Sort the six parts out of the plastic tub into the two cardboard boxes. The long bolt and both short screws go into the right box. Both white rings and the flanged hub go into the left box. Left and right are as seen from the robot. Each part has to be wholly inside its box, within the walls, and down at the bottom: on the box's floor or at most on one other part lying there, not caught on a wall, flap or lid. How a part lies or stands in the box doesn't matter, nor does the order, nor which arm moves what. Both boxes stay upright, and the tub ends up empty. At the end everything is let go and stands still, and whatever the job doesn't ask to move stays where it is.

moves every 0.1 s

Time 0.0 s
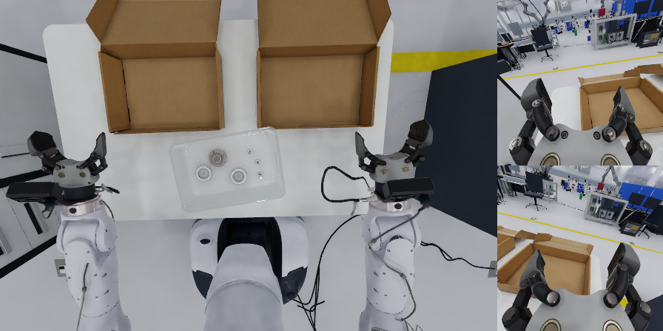C601 R569617250484489598597482514109e588626110 L409621246503491600599516499110e408628105

L509504497495503502460
L518508494491505504460
L527510490488507506460
L532513489485509506462
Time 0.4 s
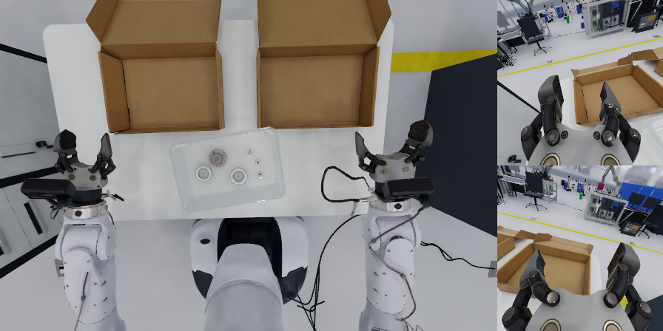C601 R569617250484489598597482514109e588626110 L417625243510507599597521489060e405626103

L533512488485510506474
L532512488485509507488
L532512488485509507500
L534510489486510506500
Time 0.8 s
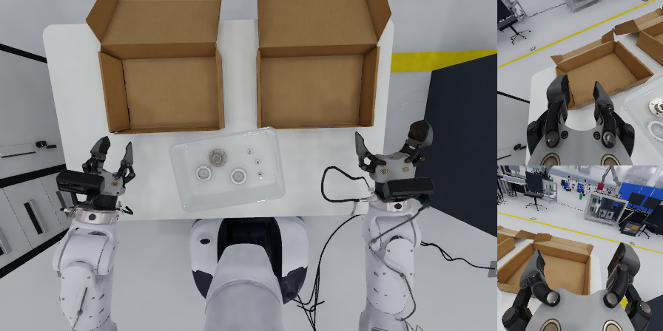C601 R569617250484489598597482514109e588626110 L430632238521532592592524471041e400624105

L533510490486510507500
L532510490486509507500
L532509490486509506500
L533510490485510506500
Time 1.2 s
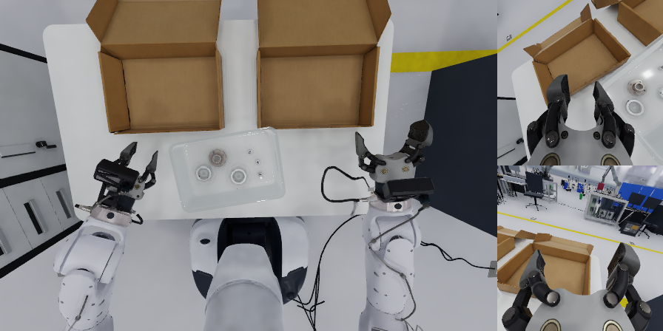C601 R569617250484489598597482514109e588626110 L443638233529554579585524453041e399623112

L532510490485510507500
L532510491486509507500
L533511490486509506500
L533511490485509506500
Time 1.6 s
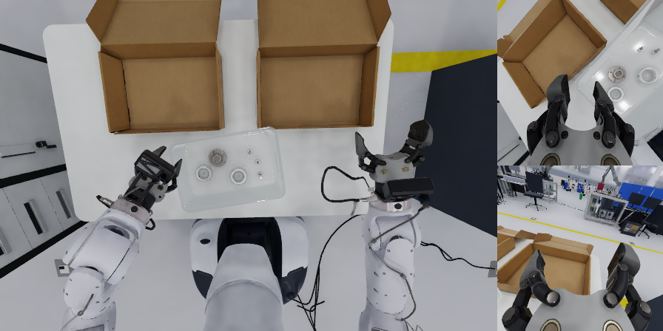C601 R569617250484489598597482514109e588626110 L456643229532573560576518438041e402623125

L532511491485509506500
L532511491486509506500
L529511491487509506500e505488536
L525509493488508505500e500484534
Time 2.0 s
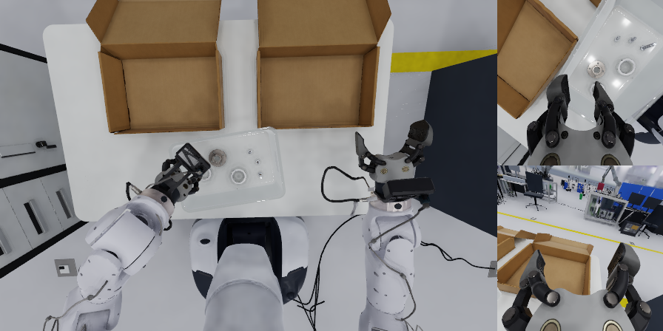C601 R569617250484489598597482514109e588626110 L468648224532586539566509426041e407621138

L516508496491506506500
L509504498495503503500
L509503497496502502500e495488515
L509504497495503502500e493485518
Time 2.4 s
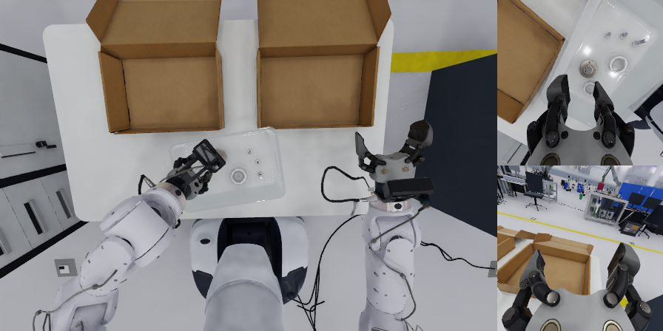C601 R569617250484489598597482514109e588626110 L473650222530591529562504422041e407617146

L508504498496503503500
L506504499496502503500
L507503498497502502500e496487514
L506502498497502501500e492484515
